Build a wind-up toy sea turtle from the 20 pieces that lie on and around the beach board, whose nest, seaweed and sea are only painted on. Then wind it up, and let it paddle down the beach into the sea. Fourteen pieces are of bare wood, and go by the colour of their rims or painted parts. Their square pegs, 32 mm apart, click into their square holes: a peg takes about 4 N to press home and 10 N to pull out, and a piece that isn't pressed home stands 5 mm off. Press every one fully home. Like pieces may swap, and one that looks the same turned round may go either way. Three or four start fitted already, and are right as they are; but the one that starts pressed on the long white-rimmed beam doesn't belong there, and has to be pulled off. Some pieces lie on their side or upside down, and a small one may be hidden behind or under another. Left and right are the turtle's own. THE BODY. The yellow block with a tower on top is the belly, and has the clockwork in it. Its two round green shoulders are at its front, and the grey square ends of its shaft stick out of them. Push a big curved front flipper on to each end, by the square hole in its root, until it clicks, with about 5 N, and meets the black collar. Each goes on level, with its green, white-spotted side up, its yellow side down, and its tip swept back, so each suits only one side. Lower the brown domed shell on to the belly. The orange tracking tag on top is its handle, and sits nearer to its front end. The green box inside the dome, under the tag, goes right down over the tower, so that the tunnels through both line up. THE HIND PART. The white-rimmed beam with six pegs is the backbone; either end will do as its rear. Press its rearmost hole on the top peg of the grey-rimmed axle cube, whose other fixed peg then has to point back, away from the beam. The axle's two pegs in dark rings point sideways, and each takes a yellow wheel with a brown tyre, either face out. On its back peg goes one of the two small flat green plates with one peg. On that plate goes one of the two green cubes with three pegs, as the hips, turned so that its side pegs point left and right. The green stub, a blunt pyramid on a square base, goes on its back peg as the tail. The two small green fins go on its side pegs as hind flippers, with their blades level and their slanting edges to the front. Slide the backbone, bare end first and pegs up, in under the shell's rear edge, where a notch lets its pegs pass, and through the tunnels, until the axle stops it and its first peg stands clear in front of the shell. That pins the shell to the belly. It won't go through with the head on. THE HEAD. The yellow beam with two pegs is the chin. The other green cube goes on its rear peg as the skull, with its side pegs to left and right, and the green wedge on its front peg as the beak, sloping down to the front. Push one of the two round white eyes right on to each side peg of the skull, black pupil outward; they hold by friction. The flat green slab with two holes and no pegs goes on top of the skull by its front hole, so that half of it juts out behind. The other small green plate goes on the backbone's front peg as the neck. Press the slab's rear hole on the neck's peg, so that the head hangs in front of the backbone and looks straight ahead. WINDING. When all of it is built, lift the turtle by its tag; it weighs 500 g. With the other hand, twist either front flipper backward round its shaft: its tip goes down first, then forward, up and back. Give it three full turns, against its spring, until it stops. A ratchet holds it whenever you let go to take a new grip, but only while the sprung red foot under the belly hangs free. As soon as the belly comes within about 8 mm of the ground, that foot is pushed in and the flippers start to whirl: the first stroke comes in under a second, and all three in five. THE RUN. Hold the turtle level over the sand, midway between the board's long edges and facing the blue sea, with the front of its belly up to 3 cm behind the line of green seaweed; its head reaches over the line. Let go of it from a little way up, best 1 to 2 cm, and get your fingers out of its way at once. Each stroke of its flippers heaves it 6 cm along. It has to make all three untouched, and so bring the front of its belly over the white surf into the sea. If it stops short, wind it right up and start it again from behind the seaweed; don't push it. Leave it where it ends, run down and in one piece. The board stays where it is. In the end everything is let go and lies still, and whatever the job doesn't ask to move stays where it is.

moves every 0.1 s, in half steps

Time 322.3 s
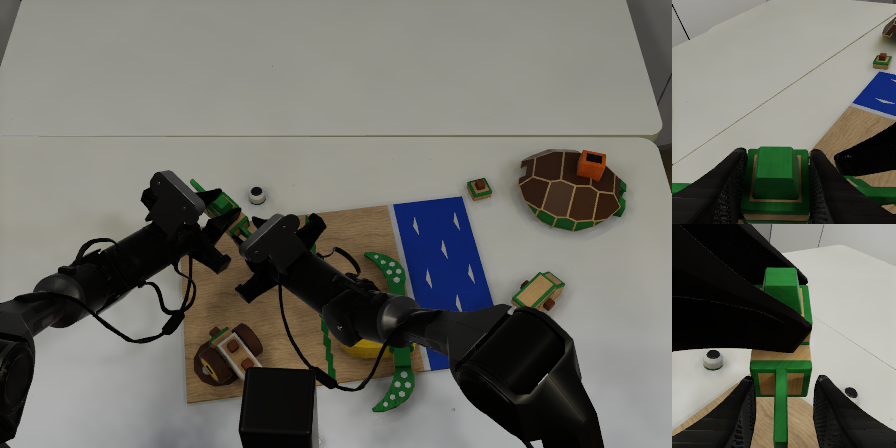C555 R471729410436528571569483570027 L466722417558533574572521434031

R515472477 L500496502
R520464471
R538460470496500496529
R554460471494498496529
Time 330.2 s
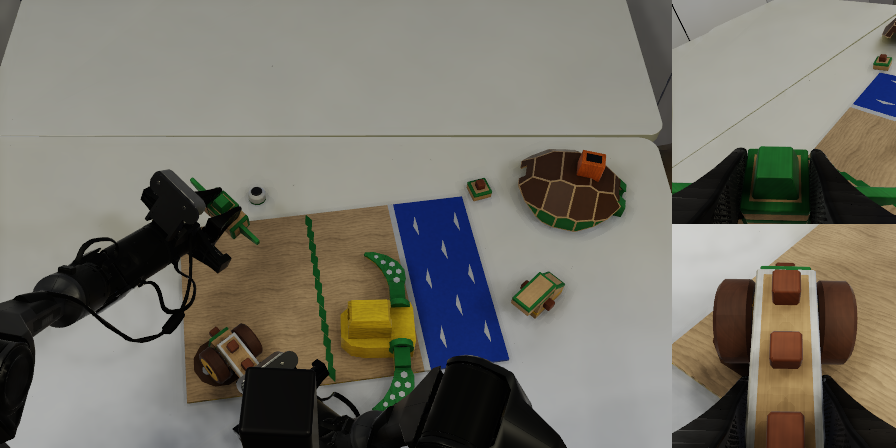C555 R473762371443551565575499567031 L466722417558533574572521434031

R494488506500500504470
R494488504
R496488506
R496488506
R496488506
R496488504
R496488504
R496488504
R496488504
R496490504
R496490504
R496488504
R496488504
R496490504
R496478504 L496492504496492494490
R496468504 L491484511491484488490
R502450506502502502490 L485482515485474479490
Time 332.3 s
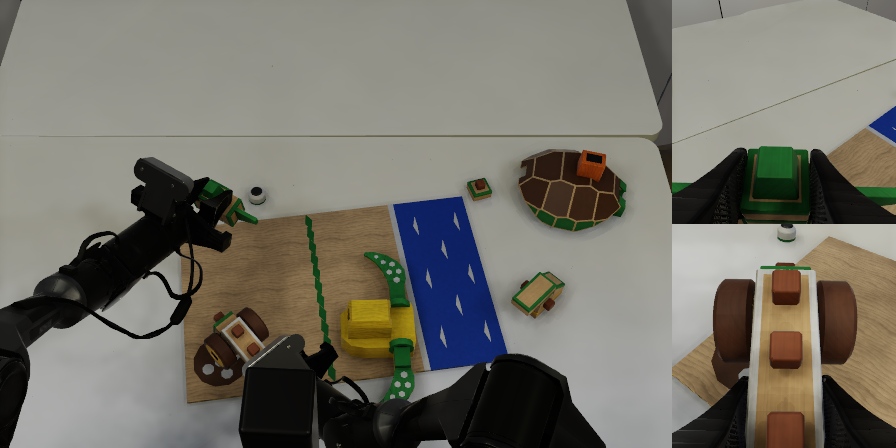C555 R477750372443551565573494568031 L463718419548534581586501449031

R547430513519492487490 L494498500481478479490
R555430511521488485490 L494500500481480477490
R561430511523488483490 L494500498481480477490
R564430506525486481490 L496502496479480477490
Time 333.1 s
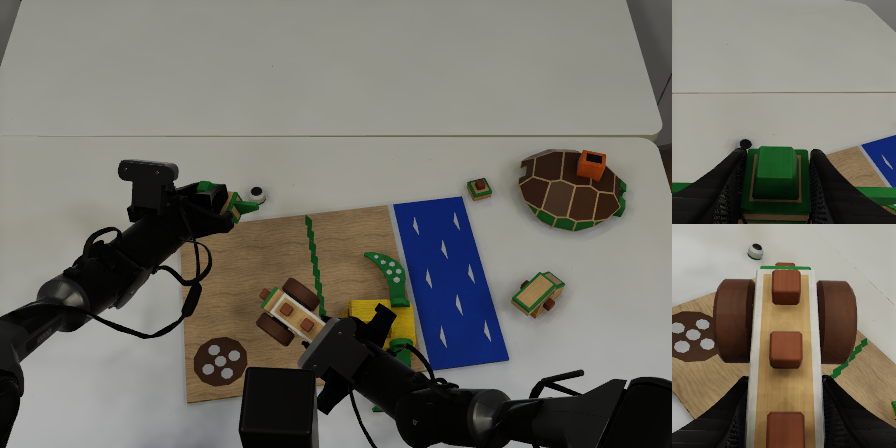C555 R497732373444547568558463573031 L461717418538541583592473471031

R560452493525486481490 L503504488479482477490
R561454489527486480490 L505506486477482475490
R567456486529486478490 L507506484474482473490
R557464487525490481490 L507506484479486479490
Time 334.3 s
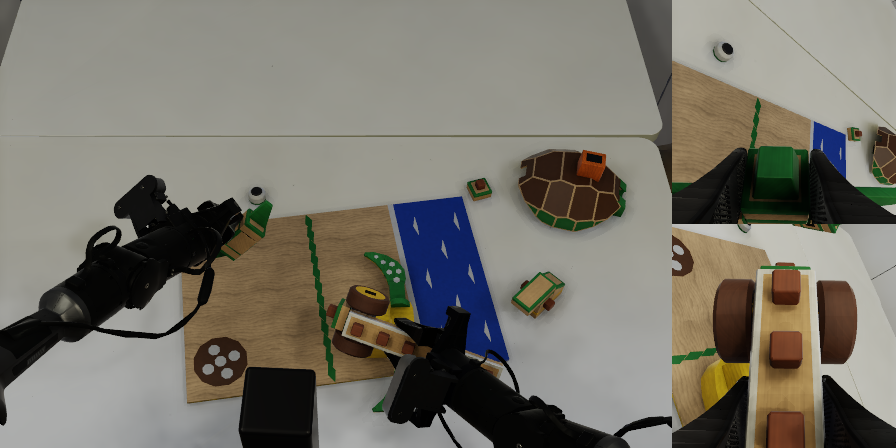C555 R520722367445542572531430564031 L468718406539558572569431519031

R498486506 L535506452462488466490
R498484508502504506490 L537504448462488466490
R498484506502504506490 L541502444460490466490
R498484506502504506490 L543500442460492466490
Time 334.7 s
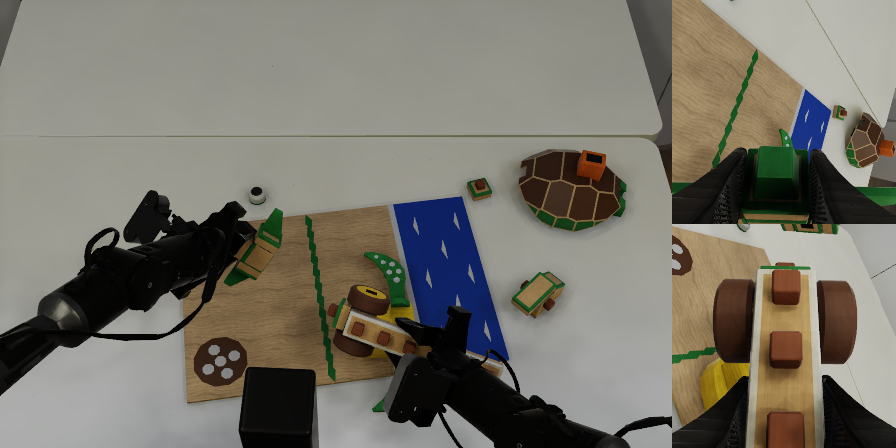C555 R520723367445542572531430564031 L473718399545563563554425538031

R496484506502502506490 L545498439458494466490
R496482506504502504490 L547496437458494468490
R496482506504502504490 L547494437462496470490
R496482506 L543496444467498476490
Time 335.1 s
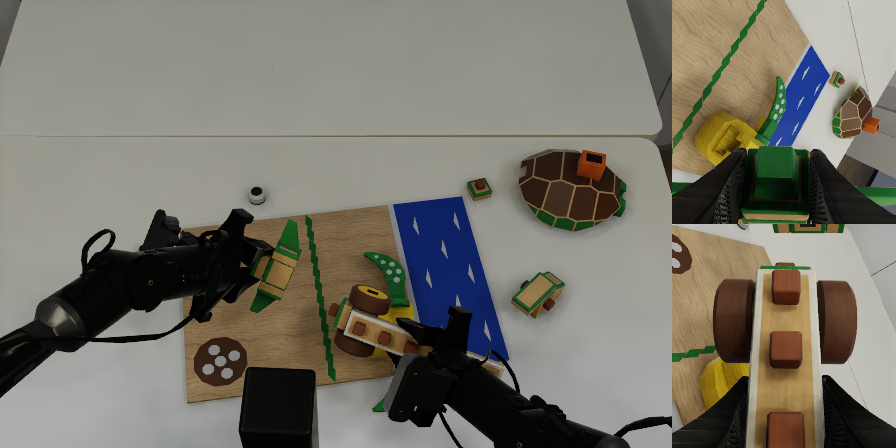C555 R521723367446542572531430564031 L480717390554566552539426555031

R496482506504502506490 L535498452473500481490
R494482506504502506490 L534502466481500489490
R494482506504502506490 L533506476488500493490
R496482506504500506490 L529508482492500496490
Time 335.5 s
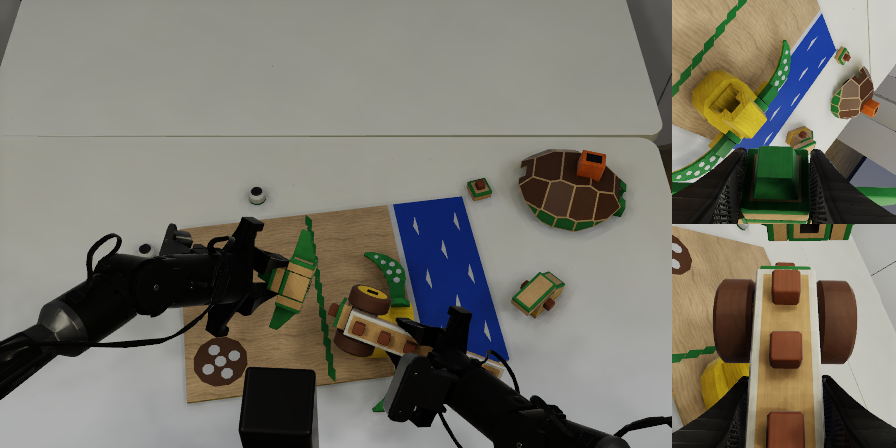C555 R520723367445542572532430564031 L485716384559567546533428562031

R496482506504502504490 L523512489
R496482506 L518512495
R496484506 L518510497
R496482506504502506490 L520510497
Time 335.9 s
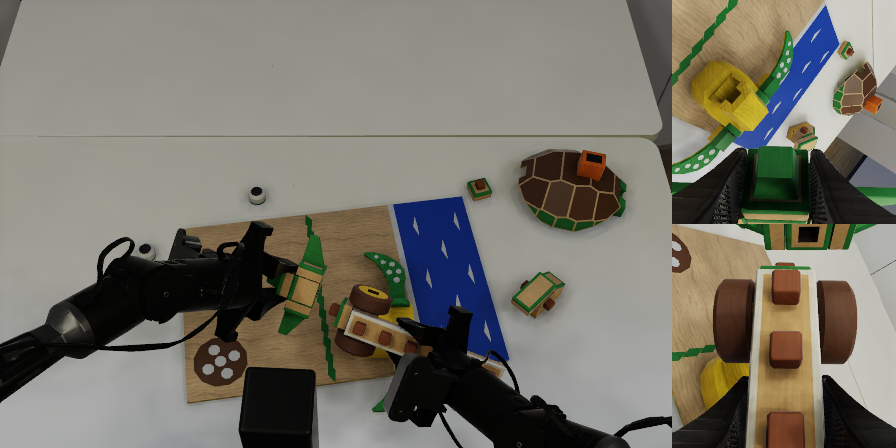C555 R521723367446542573532430564031 L488716383559567545533429562031

R494482506504500506490 L516510497
R494482506504500506490 L510510497
R494482506504500504490 L506508500
R496484506 L504508500
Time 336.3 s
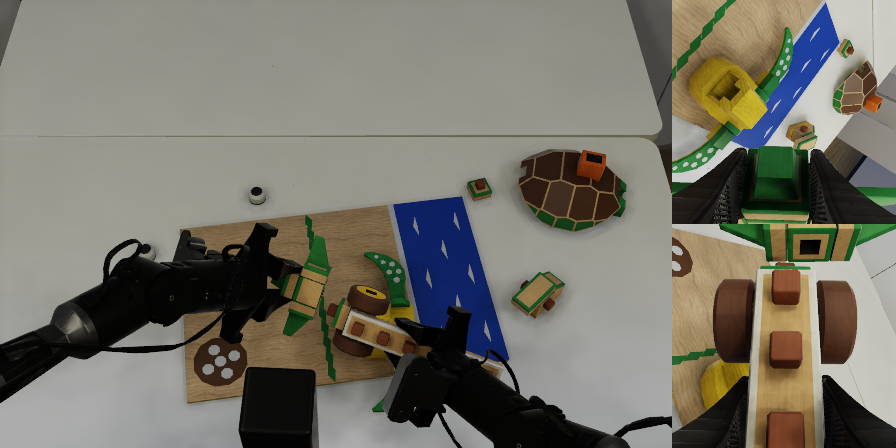C555 R520722367445542572531430564031 L489717383559567545533429562031

R498484506 L502510496
R496484506502502506490 L502512494496502502490
R496484506502502506490 L502512494
R496484506502502506490 L502512494
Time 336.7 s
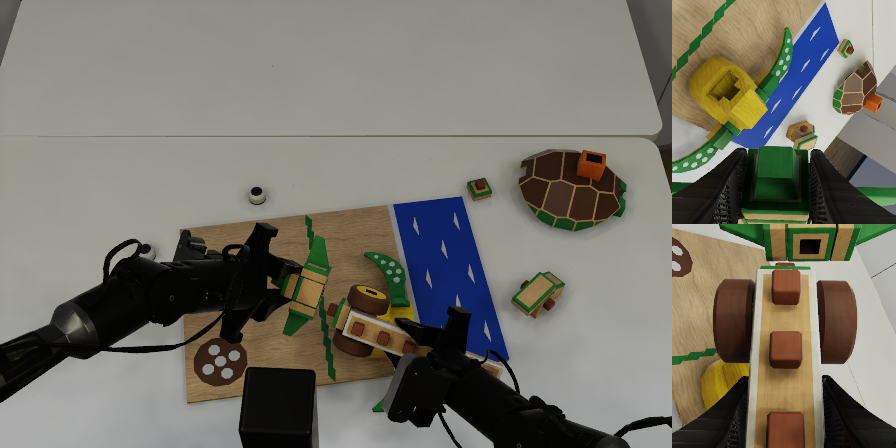C555 R520722367445542572532430564031 L489717383559567546533429562031

R496484506 L502512494
R498484506 L500512494
R498484506 L500512494
R498484506 L502512494
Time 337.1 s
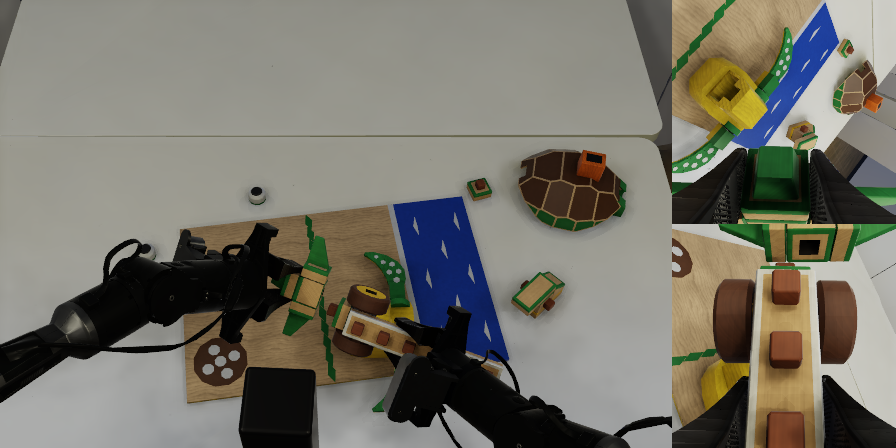C555 R520722367445542572532430564031 L489717383559567546533429562031

R498484506 L502512494
R498484506 L500512494
R498484506 L502512494
R498484506 L502512494
R498484506 L500512494
R496484506 L500512494
R496486506 L502512494
R498488504 L502512494
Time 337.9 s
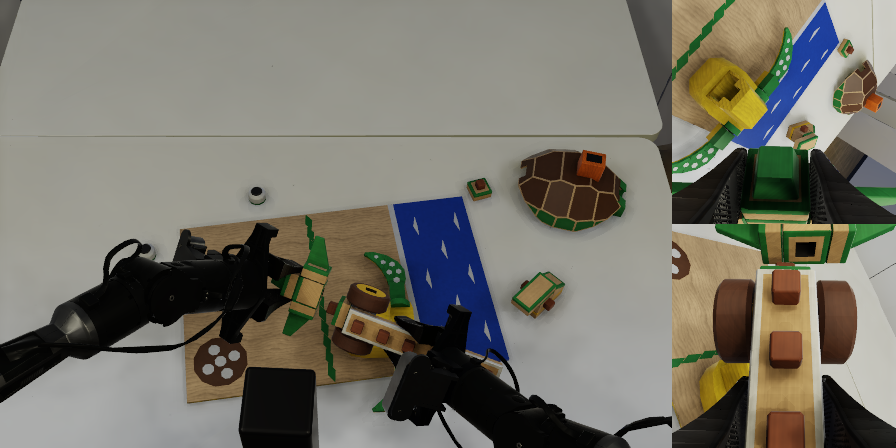C555 R520722367445541572532430564031 L489717383559567546533429562031

R498490504 L500512494
R498490504 L500512494
R498490504 L502512494
R498490504 L502512494
R498490504 L500512494
R498490504 L500512494
R498490504 L502512494
R500490504 L502512494
R500492504 L500512494
R500492504 L500512494
R500492504 L502512494
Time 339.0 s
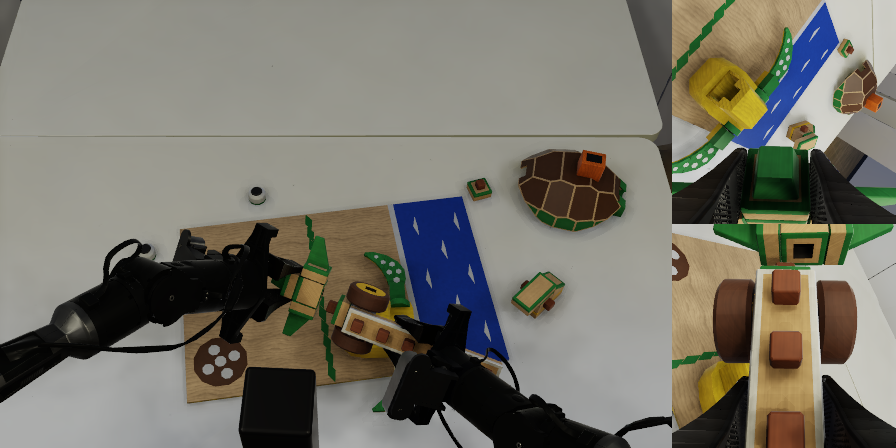C555 R520722367445541573533430564031 L489717383559567546533429562031

R500492504 L500512494
R498492502 L500512494
R498492502 L502512494
R498492502 L502512494
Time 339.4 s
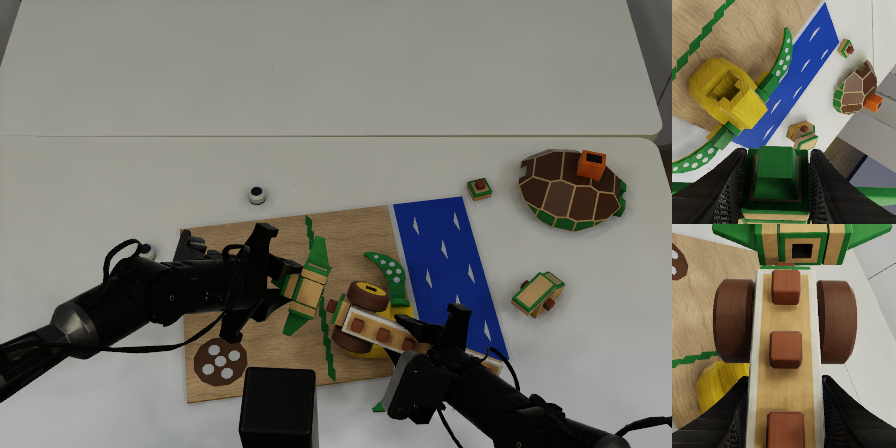C555 R520721367445541573533430564031 L489717383559567545533429562031

R498494502 L502512494
R498494502 L500512494
R498494502 L502512494
R498494502 L502512494
R498494502 L500508496
R498494502 L500504498
R498494502 L500502498
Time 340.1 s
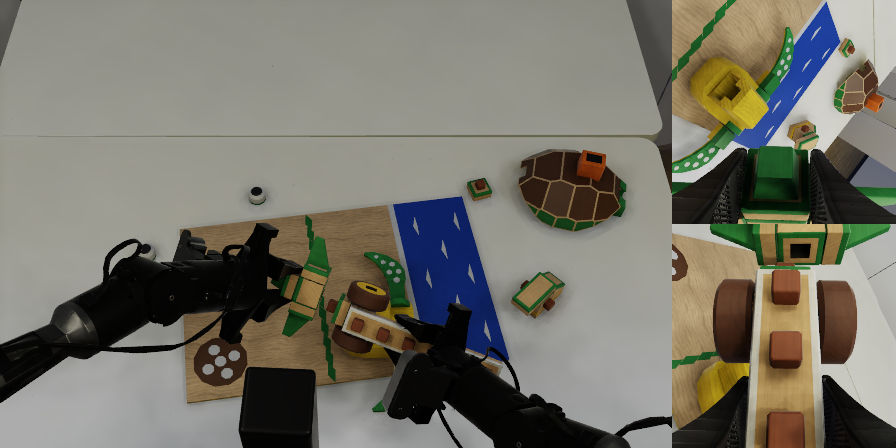C555 R520721367445541573533430564031 L489717383559567545533429562031

R498494502
R498494502
R498494502 L500506500
R498494502 L500506500
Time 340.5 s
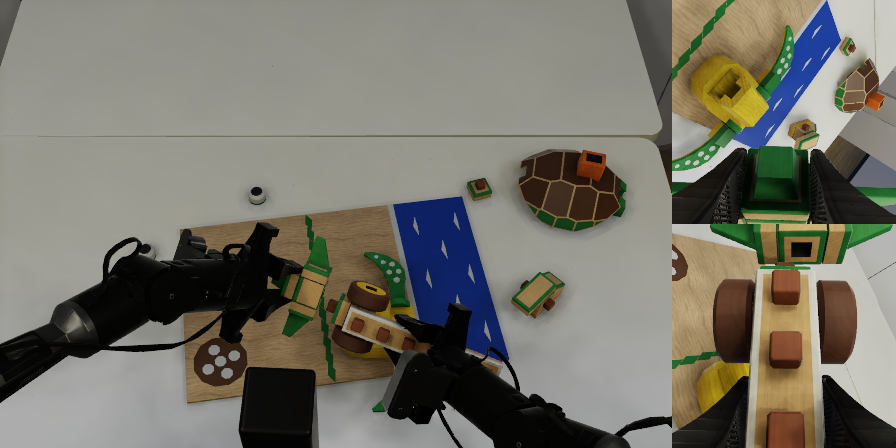C555 R520721367445541573533430564031 L489716383559567545534429562031

R498494502 L500504500
R498494502 L502504500
R498494502 L502506500
R500494500 L500506500
R500496500 L500506500
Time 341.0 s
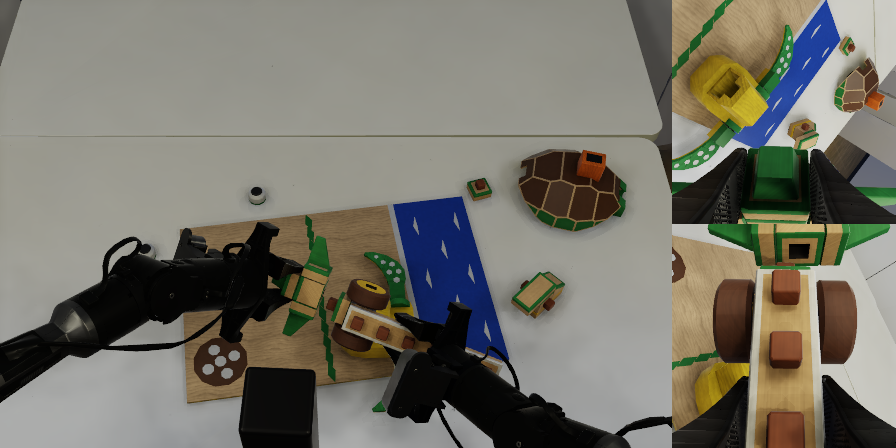C555 R520721367445540573533430563031 L489716383559567545534429562031

L500506500
L500506500
L500506498
L500506498
L500506500
L500508498501500514490
L502508496503500526490
L502508496504498530490
L502508496506500530490
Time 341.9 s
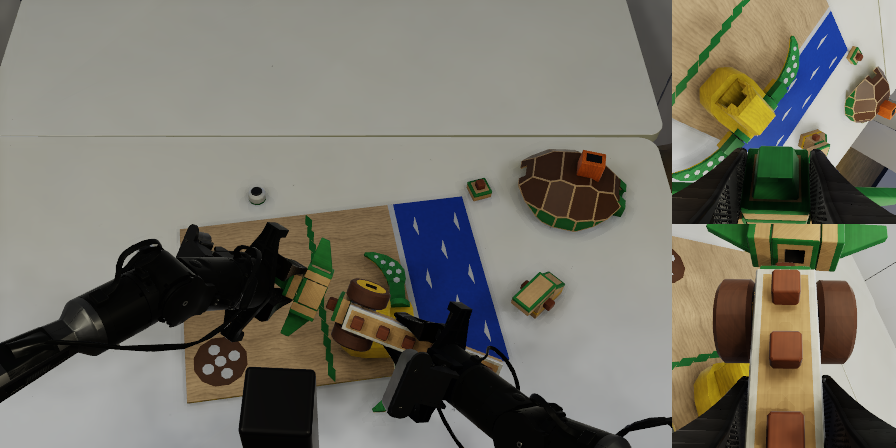C555 R520721367445540573533430563031 L490716382551572546541432561031

L504508498503500520490
L506508498503500512490
L508506500
L508506498500500502490
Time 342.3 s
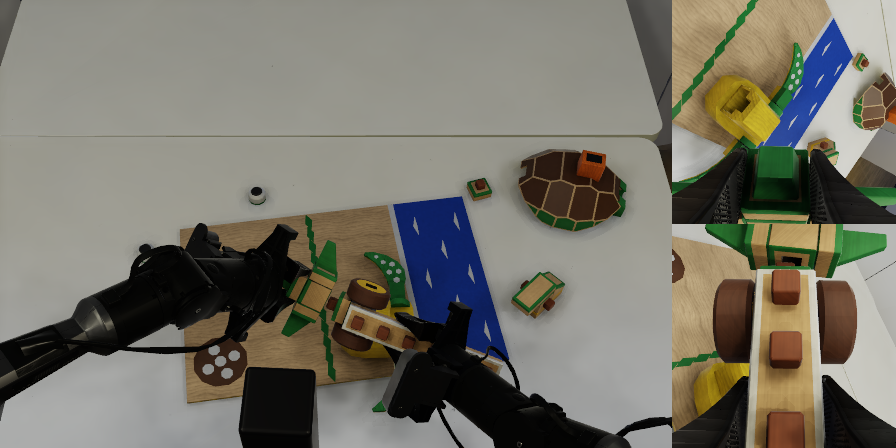C555 R520721368445540573533430563031 L490716382547574548545433560031

L508506500
L510506497
L508510496
L506514496
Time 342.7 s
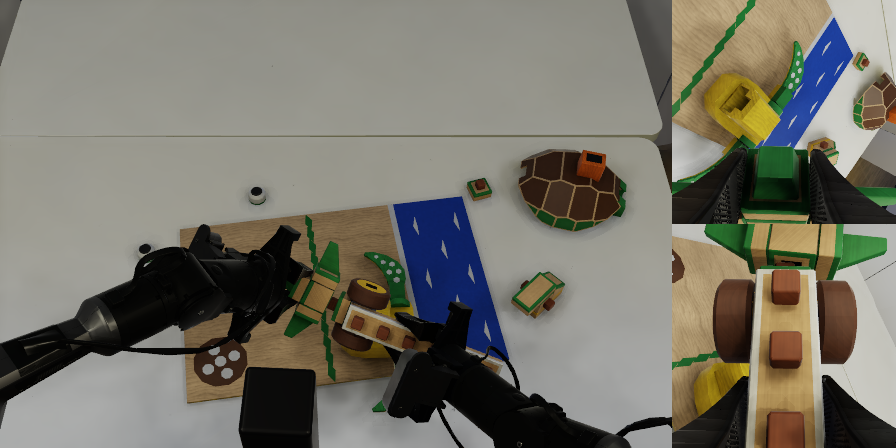C555 R520721368445540573533430563031 L491716382547574548544433560031

L504524494
L501532490
L499538488
L497540486
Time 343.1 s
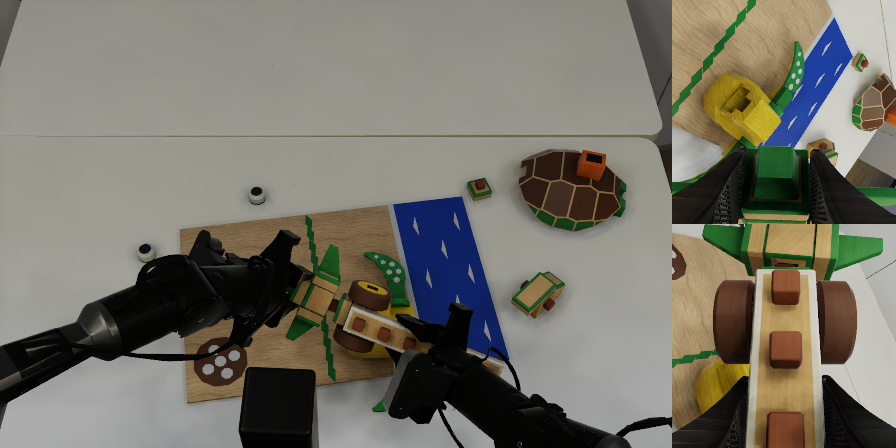C555 R520721367445541573533430564031 L491718382548573549543432560031

R498496502 L497534486496502494490
R498494502 L497528490491502484490
R498494502 L498522494489502479490
R498492502 L500518496489502477490
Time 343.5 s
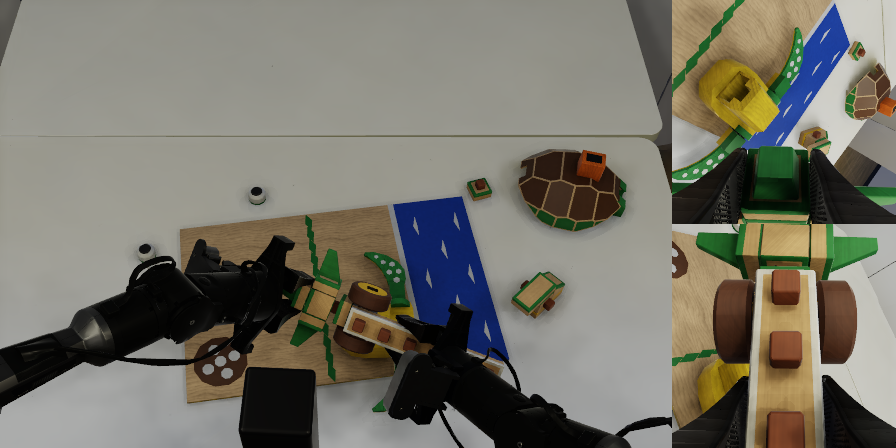C555 R520722367445541573533430564031 L492720381555569546536430561031

R498492502 L498502500491502486490
R498494502 L496484504496502496490
R498496502 L496486502
L496492500
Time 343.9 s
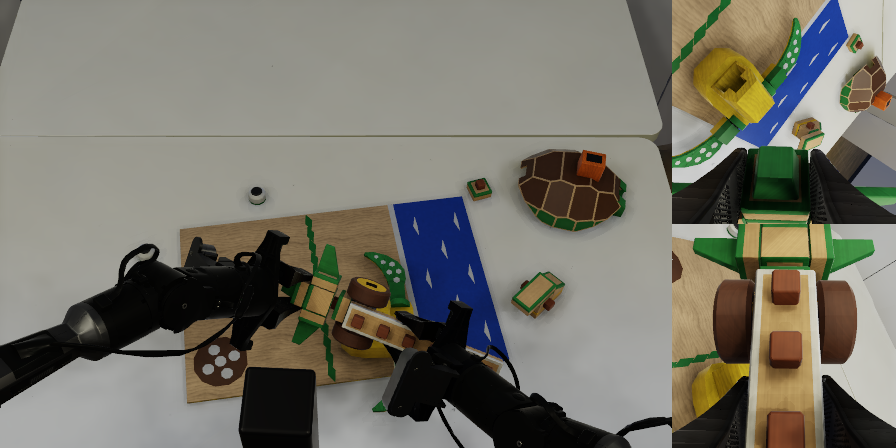C555 R520720368445539573534430563031 L492719381559568544533430564031

L496498500
R502504498
R502504498 L500502498
R500504498 L500508498
R500504498 L500506498
R502504498 L498506500
R502504498 L498506500
R502504500 L498506500
R500504498 L498506500
R500504498 L498506500
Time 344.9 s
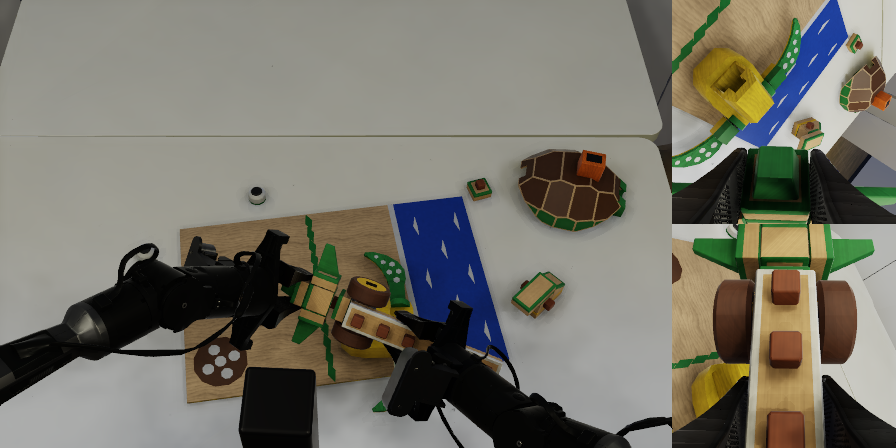C555 R520720368445539574534430563031 L492719381559568544533430564031

R500504498 L498506500
R502504500 L498506500
R500504498 L498506500
R500504498 L498506500
R500504498 L498506500
R502504500 L498506500
R502504498 L498506500
R492498500502498500490 L510504495
R484490501504496500490 L522500493500504502490
R482488501506496500490 L529500486
R476484501506494500490 L535498480500506500490
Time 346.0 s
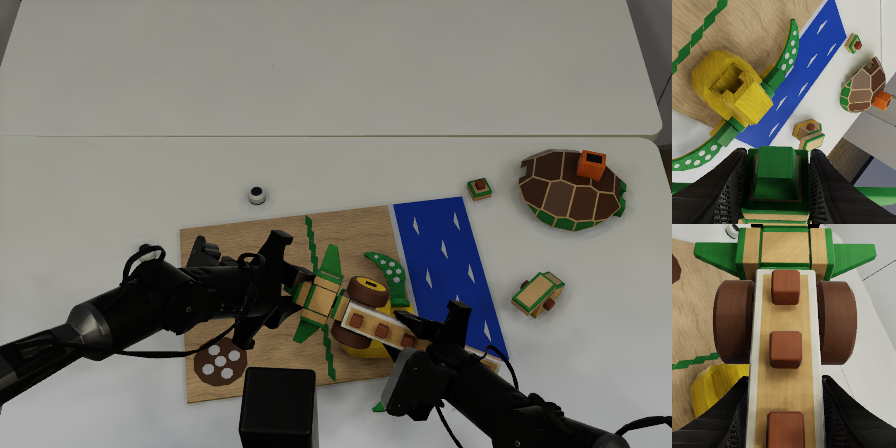C555 R520720368445539574534430563031 L493719381558568545535430562031

R478484501506494502490 L529500478498504502490
R480484501506494502490 L525502477496502504490
R482484499504494502490 L525506481494506498490
R482482499506494500490 L525510483492512492490
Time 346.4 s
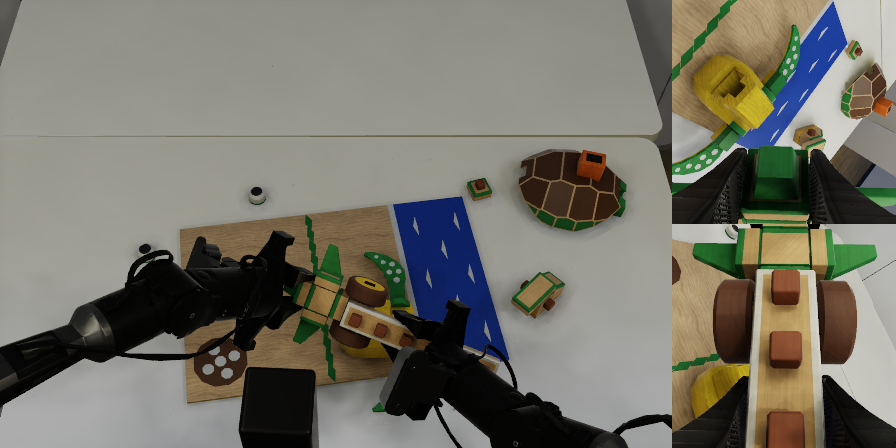C555 R519720368445539574534430563031 L493719381556569546535430563031

R490490497502496500490 L521502485496510494490
R496498494500496498490 L517496485500506496490
R500500492 L513492485
R500502492 L513494485
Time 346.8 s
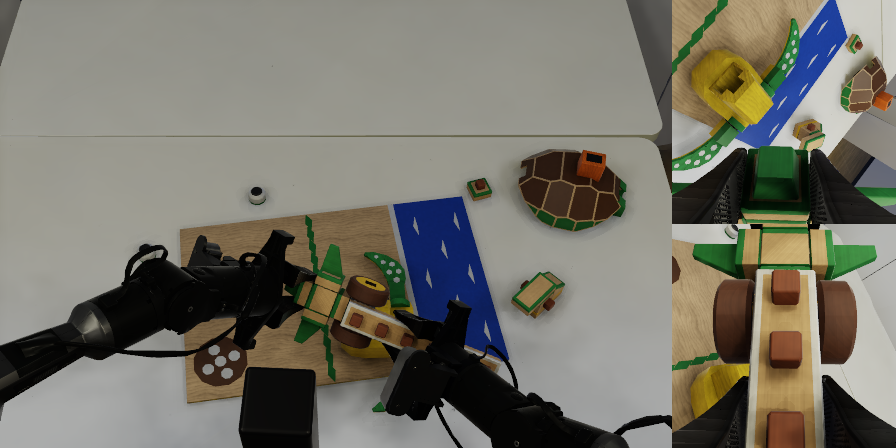C555 R520720368445539574534430563031 L493718381558569545535430562031

R502504494498498498490 L507496490500502500490
R504508494 L502500494
R506510494496500496490 L498502496500500502490
R506510496 L496502498
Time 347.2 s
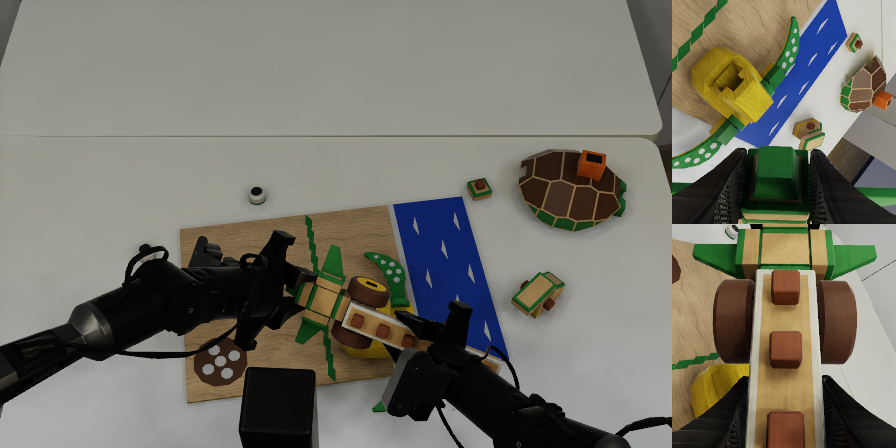C555 R520720368445539574534430563031 L493718381558569545535430563031

R504510496 L496502498
R502510496 L496502498
R500508496 L498502498
R498504498498498498490 L502502500498500500490
R500504498
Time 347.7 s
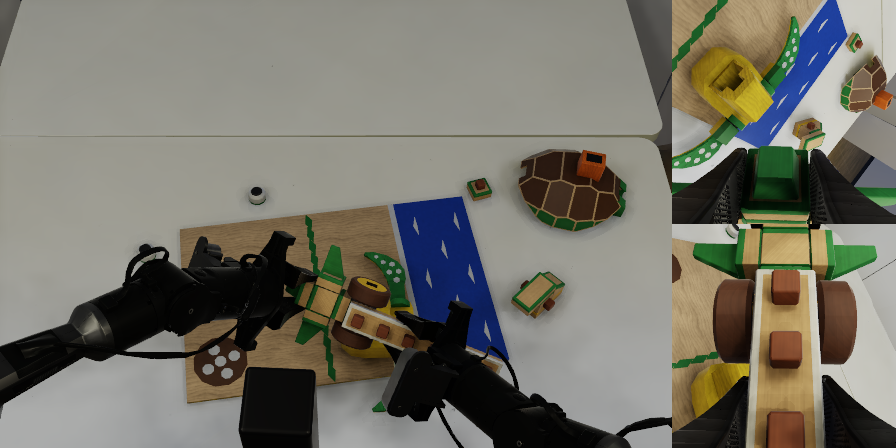C555 R520720368445539574534430563031 L493718381558569545535430563031

R500506498
R500506498
R500506498
R500506498
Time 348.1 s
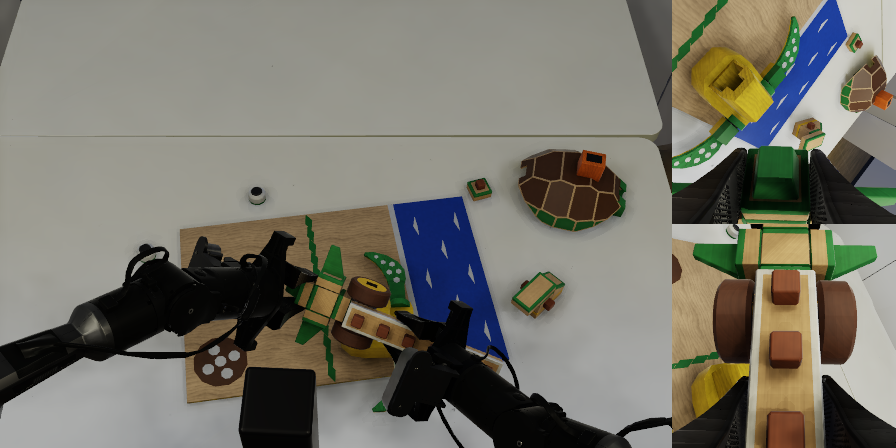C555 R520720368445539574534430563031 L493718381558569545535430563031

R500506498
R500506498
R500506498
R500506498
R500506498
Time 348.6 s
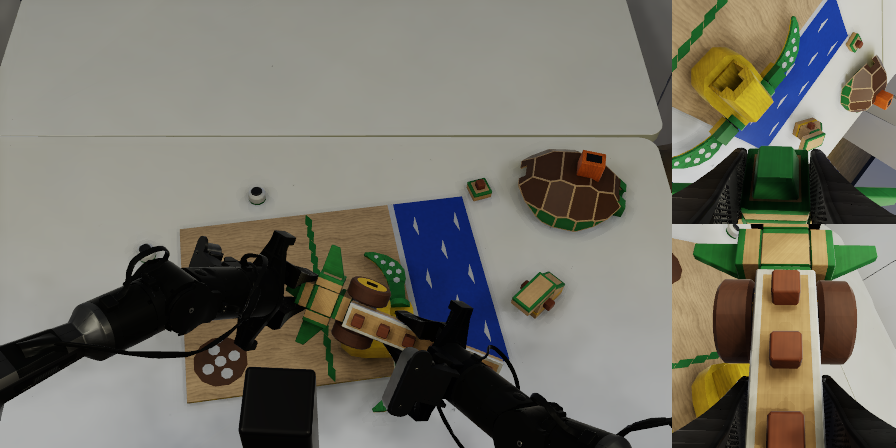C555 R520720368445539573534430563031 L493718381558569544535430563031

R500504498
R498504498
hold
R500504498500500498525
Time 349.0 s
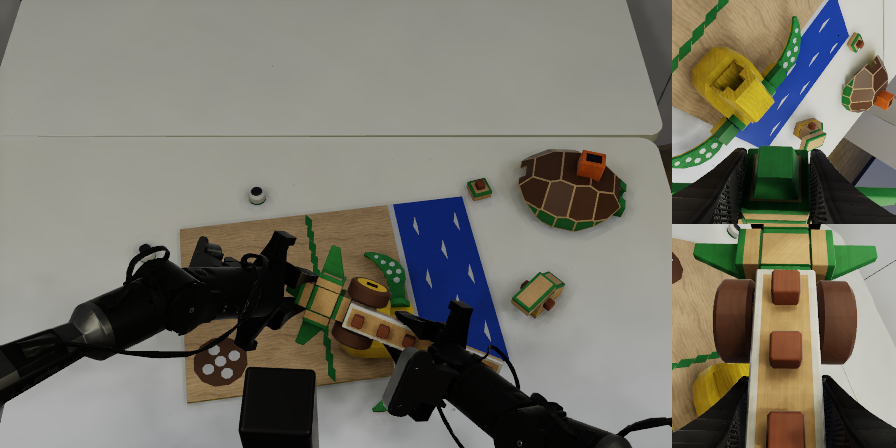C555 R520720368445540573534430563033 L493719381557569544535431563031

R500502498500500498525
R500504500500500498520
R502506500 L500492502
R502508498 L500490502
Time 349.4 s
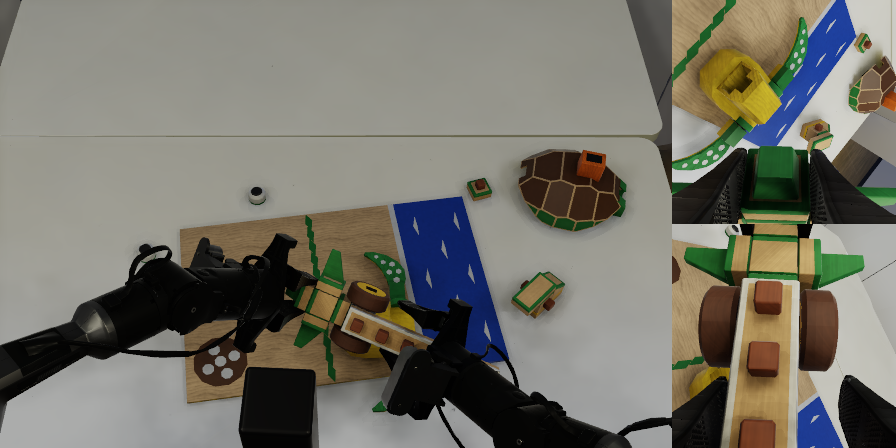C555 R520719368445539574534430563054 L493720381556570543537432563031

R502508498 L500490502
R502510496 L500490502
R500498492498500500500 L500490502
R495488486500500502500 L500490502
R497480480 L500490502
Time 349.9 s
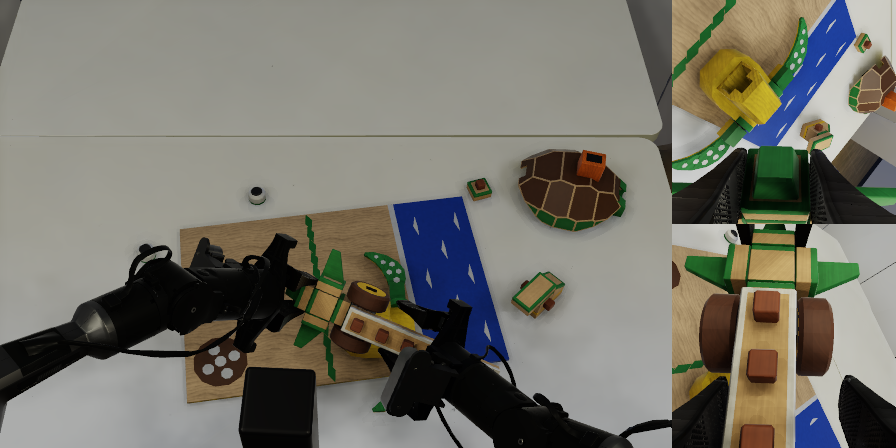C555 R519717367444538574534430562054 L493720381556570543537432563031

R499476478 L500490502
R490470468500498502507 L500490502
R480462459502492506507 L502490500
R467456456503486512500 L502492500
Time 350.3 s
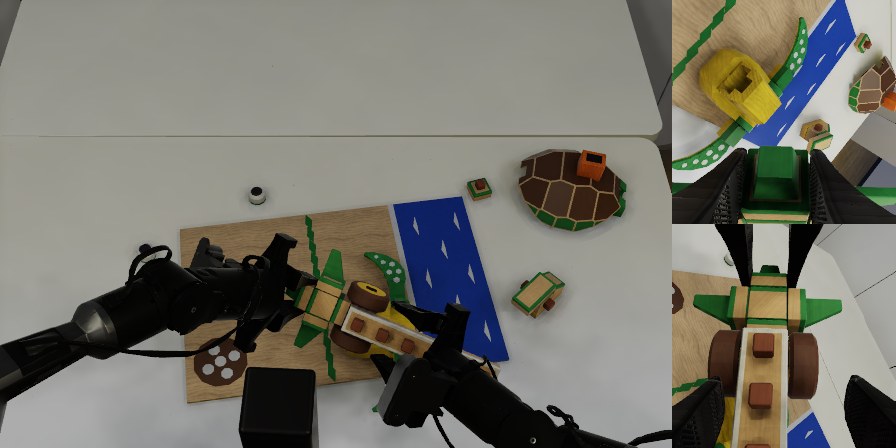C555 R516710362440534573535430562060 L493720381556570543537432563031

R459454452503480514500 L500490502
R459458456501478514500 L500490502
R464464494495490516500 L500490502
R466470528485502519500 L500492502
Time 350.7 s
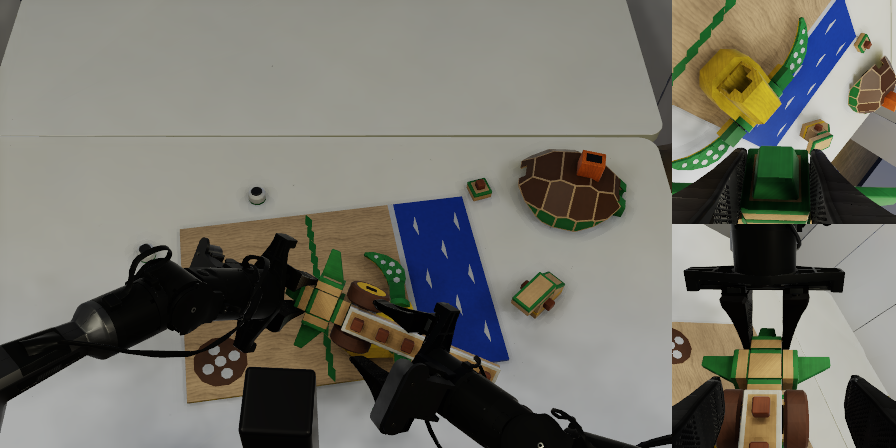C555 R510700358432525569539433563060 L493720381556570543537432563031

R477482557481510517500 L500492502
R486498573477516513500 L500490502
R492508577477516511500 L502490502
R500516578476516509500 L500490502
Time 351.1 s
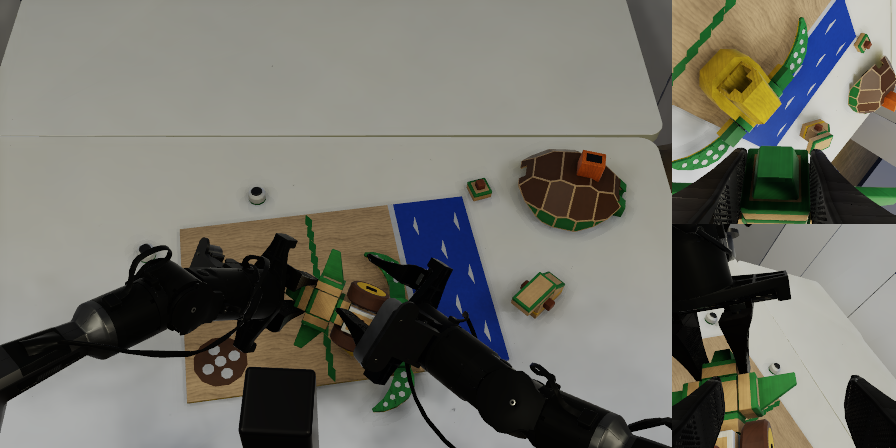C555 R508696371437526573552444564060 L493720381556570543537432563031

R508518580476518509500 L500490502
R513522581474518509500 L500492502
R509524554480512505500 L502490500
R515528551480512505500 L502490500
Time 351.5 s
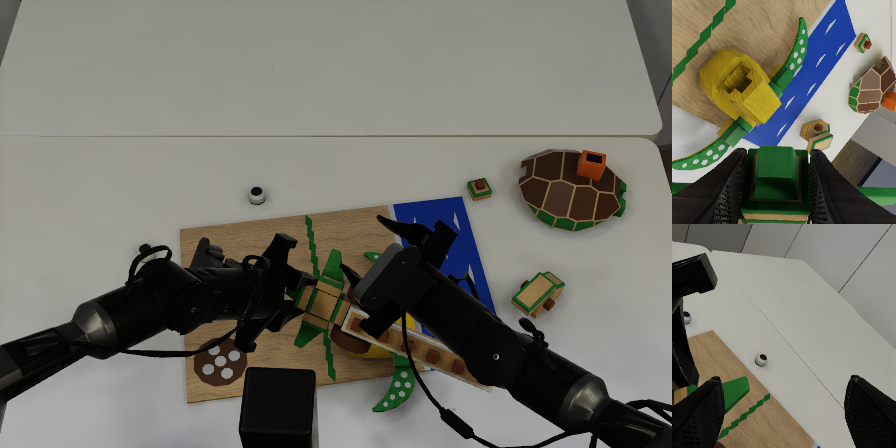C555 R510696383443529577562453563060 L493720381556570543537432563031

R521530559480514505500 L500490502
R528532573476518505500 L500490502
R519530553480512503500 L500492502
R525532551480512505500 L500492502
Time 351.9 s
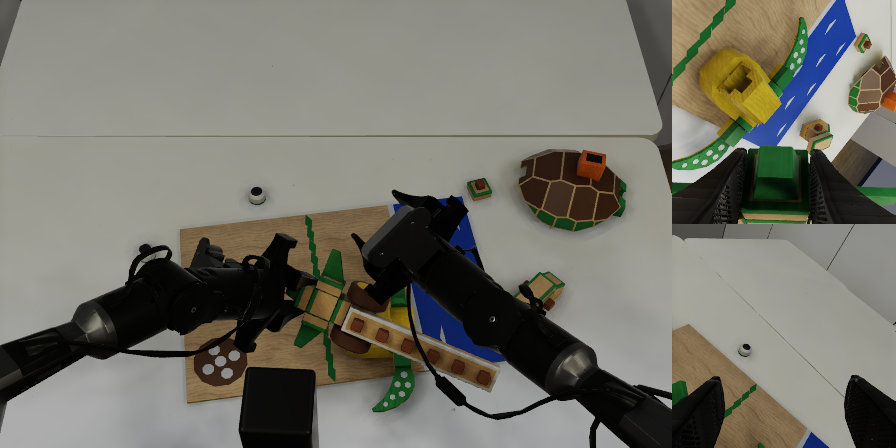C555 R514698394449533580570461560060 L493720381556570543537432563031

R533536554478514505500 L500490502
R542538566476518507500 L502490502
R529536546480514505500 L502490500
R533536544480514505500 L500492500
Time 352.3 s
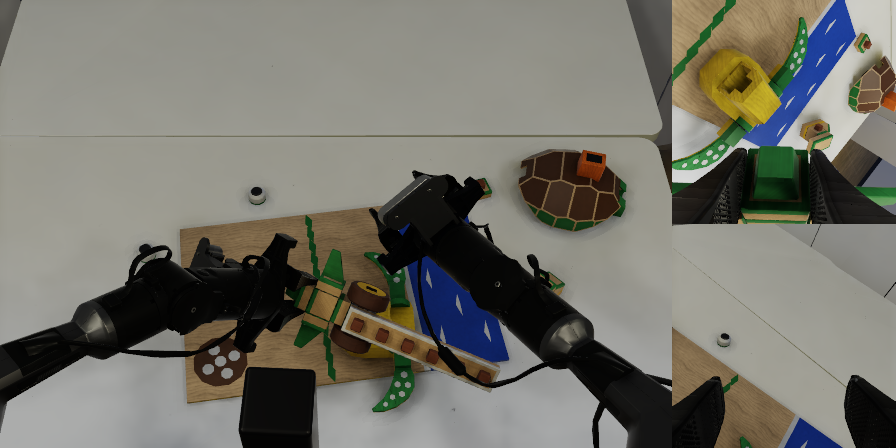C555 R521700404456537582577468556060 L493720381556570543537432563031

R541538548478516507500 L500490502
R551542557476520507500 L500490502
R536536540480514505500 L500492502
R540538536480516503500 L500490502
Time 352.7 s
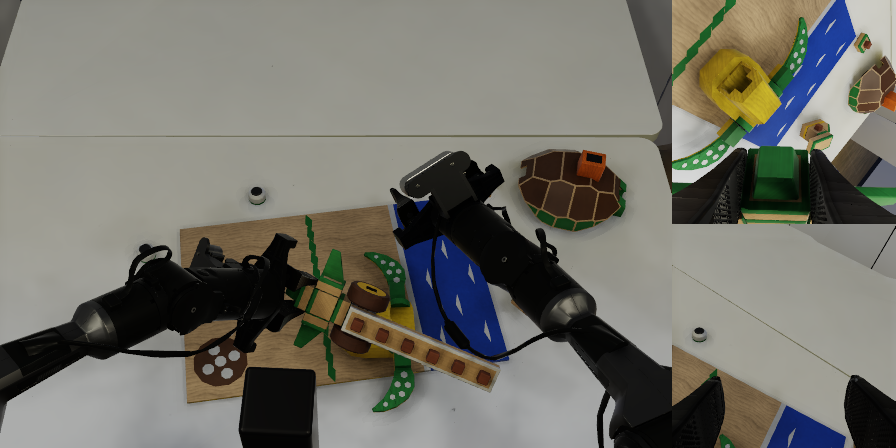C555 R528703412462541583583476550060 L493720381556570543537432563031

R548542539480518503500 L500490502
R561546547478522505500 L500490502
R544540534482516503500 L500492502
R548542531482516503500 L500492502
